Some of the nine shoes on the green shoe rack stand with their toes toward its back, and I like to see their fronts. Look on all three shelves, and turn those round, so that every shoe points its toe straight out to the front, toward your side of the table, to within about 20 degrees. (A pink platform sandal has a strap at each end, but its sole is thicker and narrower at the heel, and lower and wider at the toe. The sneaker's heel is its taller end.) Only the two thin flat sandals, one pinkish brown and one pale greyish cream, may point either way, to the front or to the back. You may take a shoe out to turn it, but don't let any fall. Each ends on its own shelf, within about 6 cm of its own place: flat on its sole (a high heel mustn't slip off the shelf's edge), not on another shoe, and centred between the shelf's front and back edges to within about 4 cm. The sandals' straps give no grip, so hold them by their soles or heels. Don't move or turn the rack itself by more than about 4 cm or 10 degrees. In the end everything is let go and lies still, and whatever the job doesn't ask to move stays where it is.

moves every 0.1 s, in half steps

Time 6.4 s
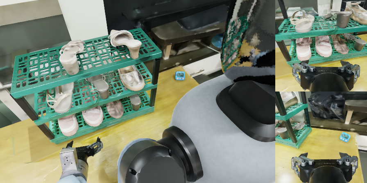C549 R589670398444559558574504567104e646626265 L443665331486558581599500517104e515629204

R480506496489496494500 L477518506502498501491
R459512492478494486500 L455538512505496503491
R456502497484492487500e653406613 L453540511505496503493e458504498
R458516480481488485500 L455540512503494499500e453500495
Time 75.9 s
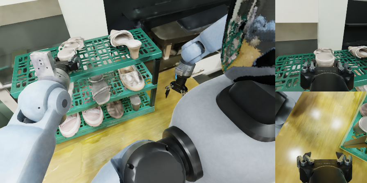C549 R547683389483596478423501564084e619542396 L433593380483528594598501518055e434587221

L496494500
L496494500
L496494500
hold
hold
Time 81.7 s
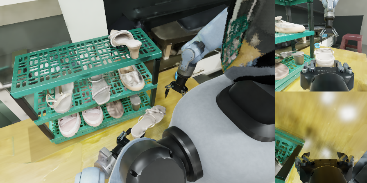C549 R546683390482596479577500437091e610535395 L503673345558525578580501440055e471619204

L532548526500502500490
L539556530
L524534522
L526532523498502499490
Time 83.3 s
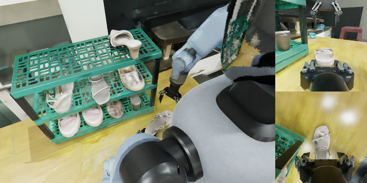C549 R537687382488598487577501436091e597536397 L520707362561528574577500437055e480647225

R461518454506498492500 L506516501
R478512473503498495500 L508508502
R482510479505498496500 L508504502500502500526
R481510481505500496500 L507502499500502500526
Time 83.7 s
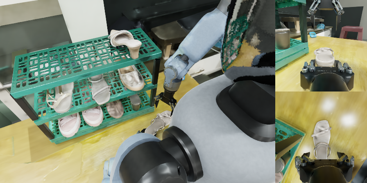C549 R533689378492599491577501436091e588538397 L520708363561528574577500437056e480647225

R479508475504498497500e484526509 L507500499500500500522
R484508483504500497500e493526512 L507500499500500500507
R484506483 L507500499
R489506487501500498500 L505500498
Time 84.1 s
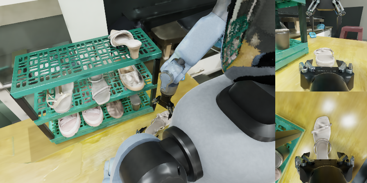C549 R529691374493600493577501437091e584542398 L521708363561528574577501437079e481647225

R490506493
R490504493502500496500
R490504493
R489504492503500499500e491516504
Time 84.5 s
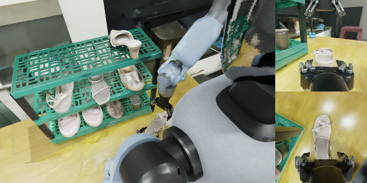C549 R528691372495600494578500437091e581543398 L521708363561528574577501436079e481647225

R493504496e499514506
R496502495
hold
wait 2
R492516494506500494500 L480494478
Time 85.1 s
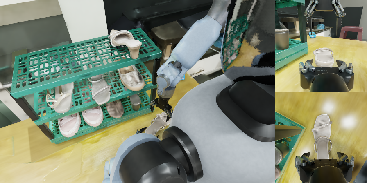C549 R527692372496600496577501437091e580545399 L521708362561528574577500436079e480647225

R485532485510500490500 L463490455
R481530481508498493500 L459494453
R489532492 L459492453
R496540500 L456488447
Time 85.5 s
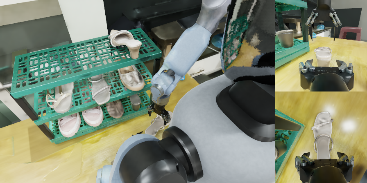C549 R525699369500600500578501437091e572551399 L513706353561527574577500437079e477640219

R502542501 L455492449
R500540500 L457494448496500503520
R499540502 L455494444495500504520
R500538500 L457494448495502504515
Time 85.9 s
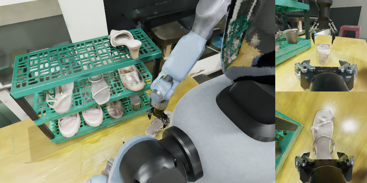C549 R525707369500600501578501437091e569558400 L505705342560530574577500437097e472632212

R500532500 L457494448495502504500
R499526502 L454494446495500504500e487458473
R499520502 L457496450495500504500e493462476
R499518502 L459496453495500504500
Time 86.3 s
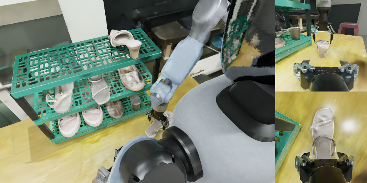C549 R525711369500600500578500437091e568562400 L496704332560534573577500436099e470624207

R500516500e504522505 L457494452
R499510502500500500460e506518506 L473496470
R500504500498500499460 L489502487
R497500501500500500460
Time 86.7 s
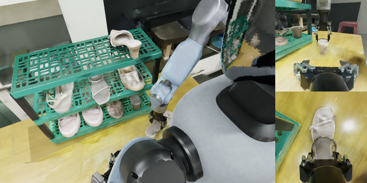C549 R525713369500600500578500437059e568564401 L493703327559535572577500436099e468620205

R497500501500500500460
R500500500500500500460
R500500500500500500460
R501500498500500500460
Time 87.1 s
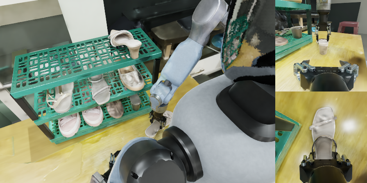C549 R525713370500600500578500437055e569564401 L492703327560535572577500436099e468620205

R501470498
R500440500
R496452503500516500490
R497484501500532500490
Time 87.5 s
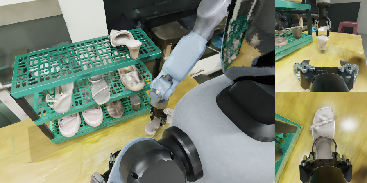C549 R525705370500600501572500431055e572560401 L492703327560535572577500436099e468620205

R502500496500566500490
R499500497500598500490e550550520
R499500493497606501490e533534511
R495498502502612501490
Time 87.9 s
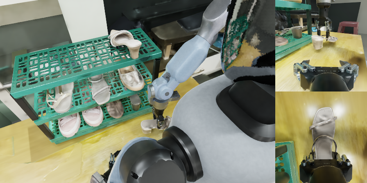C549 R525705369500600500517500401055e580568405 L492703327560535572577500436099e468620205

R499500506503618499490
R503500504501622498490
R503500504500618500490e528528506
R500500504500608500490
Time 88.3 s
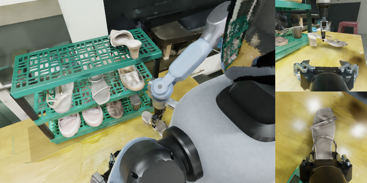C549 R525706369501600500436500423055e586575406 L492703327560535572577500436099e468620205

R499498502500606500490 Le510506498
R497500501500606500490 Le510506498
R500500500500606500490
R499500497500606500490
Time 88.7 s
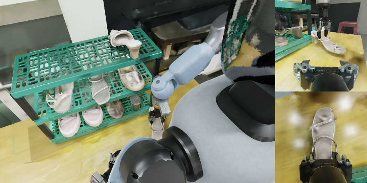C549 R525706370500600500400500492055e592582407 L492703327560535572577500436099e469620205

R499498497500608500490
R498498495499606502490e419390495
R498520495499576502490e370348490
R506538531508566498490e364366484
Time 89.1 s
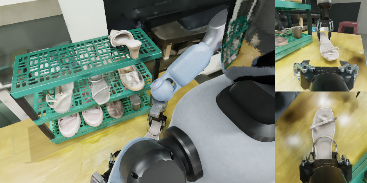C549 R523707363498600493410501544055e587579406 L492703327560535572577500436099e469620205

R517544552514556494490e403418482
R516538551514540494490e440460486
R507516529508514498530
R501502507502502501530
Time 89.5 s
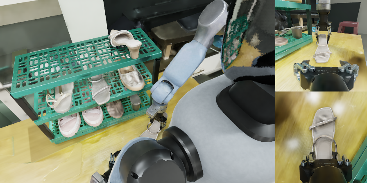C549 R525713369500600499423500563066e576571404 L492703327560535572577500436099e469620205

R501500503500500500526
R501500503500500500510
hold
hold
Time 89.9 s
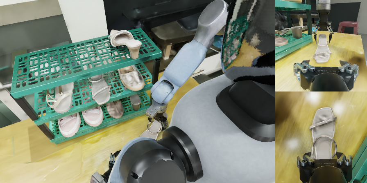C549 R525713369500600499423500563083e578569404 L492703327560535572577500436099e469620205

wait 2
R504470505493500505500
R507440508485500510500
R510430515486500513500e556420496
R525444520488500510500e550424491
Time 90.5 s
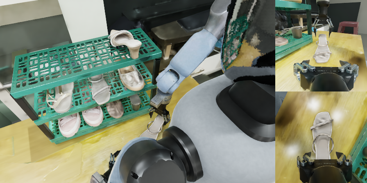C549 R527702371492599490422500563083e587560404 L492703327560535572577500436099e469620205

R541452533492500507500
R546456541493500505500
R529472522
R528474524495500504500
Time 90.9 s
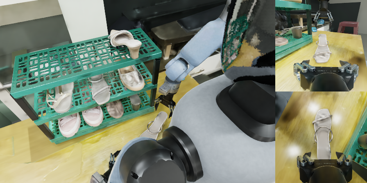C549 R534695378488598486422500563083e598550403 L492703327560535572577500436099e469621205

R538466527493500505500 Le510506498
R545464540494502503500 Le510506498
R528474524
R523480521496500503500
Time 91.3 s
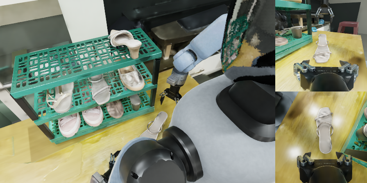C549 R540689383486597482423501563083e608546400 L492703327560535572577500436099e470621205

R522480518
R522484523498502504500
R514486516
R513488514497500501500
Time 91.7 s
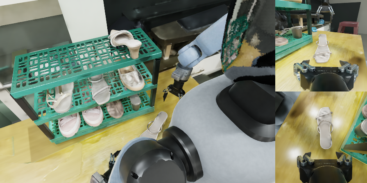C549 R544685387484597480422500563083e615544398 L492703327560535572577500436099e470621205

R510490510
R508492511
R508494506499500502500
R508494506
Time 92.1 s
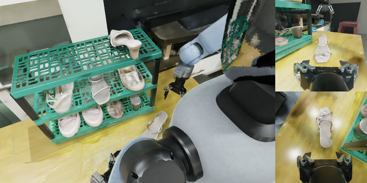C549 R546684388483596479422500563083e617543397 L492703327560535572577500436099e470621205

R510494507
R506494506497500501500
R503496504
hold
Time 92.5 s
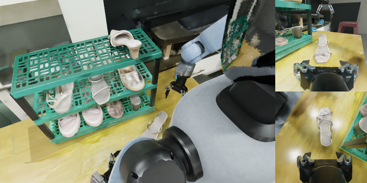C549 R547683389483596478422500563083e619543397 L492703327560535572577500436099e470622205

hold
hold
L516510525497500501500
L531520548
L541514560
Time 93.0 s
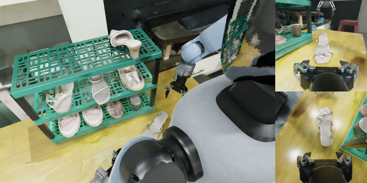C549 R547683389483596478422500563083e619543397 L496706333559537571577500436099e472626208

L543512559
L544512557
L548510559
L529504538
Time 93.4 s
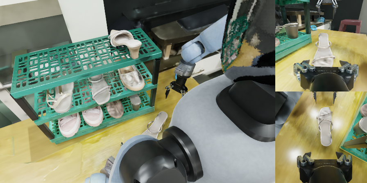C549 R547683389483596478422501563083e619543397 L504709344559537572577500436099e475635214

L530502537
L536510547
L550506559
L530502537
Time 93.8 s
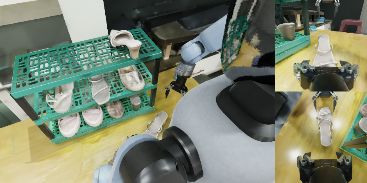C549 R547683389483596478422501563083e619543397 L511710352559537572577500436099e478641219

L530502537
L538510548
L551506557
L530504534
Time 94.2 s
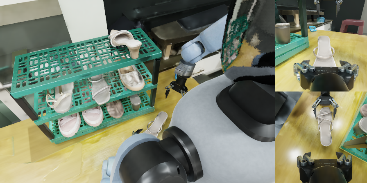C549 R547683389483596478422500563083e619543397 L518712360559537572577500436099e481647224

L523504528
L524510531
L529504531
L522504523
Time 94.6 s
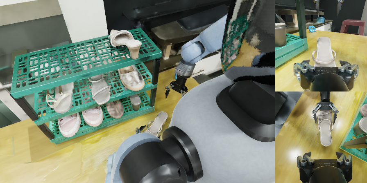C549 R547683389483596478422500563083e619543397 L523713367559536572577500436099e484650229

L516504520
L511502513
L504502505500502500460
L502502501500502500460
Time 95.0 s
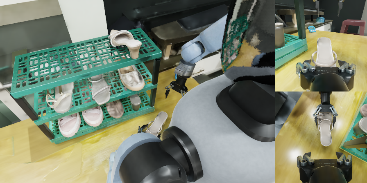C549 R547683389483596478422500563083e619543397 L525713369560536571577500436080e485652231

L501500498500500500460e509502500
L501502498500500500460e511502497
L500502500500500500460
L500502500500500500460
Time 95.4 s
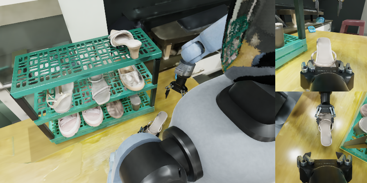C549 R547683389483596478422500563083e619543397 L525713369560536571577500436068e485652231

L500502500500500500460
L500480500
L500460500
L500464500
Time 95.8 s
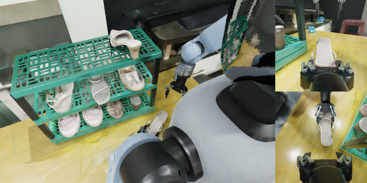C549 R547683389483596478422500563083e619543397 L524710369560537571577500436068e485651230

L502480501
L503494499
L503494499
L502492501
L502492501
L502494501
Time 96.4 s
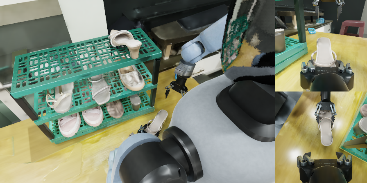C549 R547683389483596478422500563083e619543397 L525709369560537571577500436068e485651229

hold
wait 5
L485478485500498500490
L469456472503496499490
L473462474
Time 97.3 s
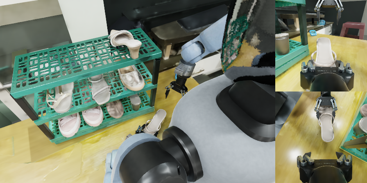C549 R547683389483596478422500563083e619543397 L521704366559535573578500437068e484648225

L474462472500498500490
L468454467501496498490
L459450462
L476470473502496501490
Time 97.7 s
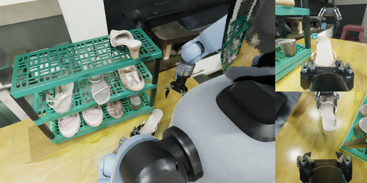C549 R547683389483596478422500563083e619543397 L515695359558534574579500439068e481641217

L476468478
L470456471501496498490
L459446467
L475468475
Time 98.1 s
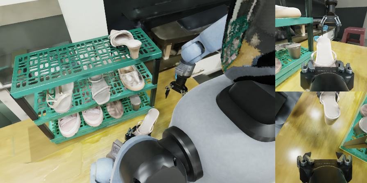C549 R547683389483596478422500563083e619543397 L509686354556533576580500440068e480634211

L475466480502496501490e502472474
L471454473e506464467
L464444470500496500490
L474466481
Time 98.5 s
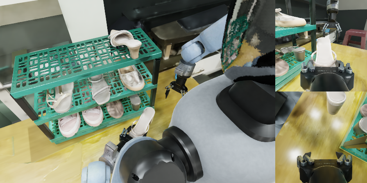C549 R547683389483596478422500563083e619543397 L504678350555532578582500443068e480628206

L475466482500498500490
L469452477500496500490
L463442476
L477464483
